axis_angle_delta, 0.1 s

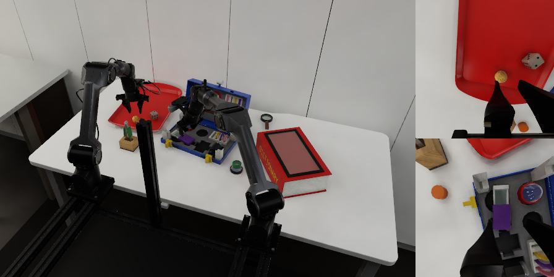R 392 95 74, 11 29 -95, 93 -38 0, 61. L 454 369 72, 11 2 -99, 25 -97 0, 42. Camera -697 -347 991, 74 24 -63, 31 -95 1

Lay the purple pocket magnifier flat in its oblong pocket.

right position: 0.1 0.1 0.1; rotation: 0.85 0.48 0.21 0.3; gripper: 6.0
left position: 0.0 0.0 0.0; gripper: 4.1
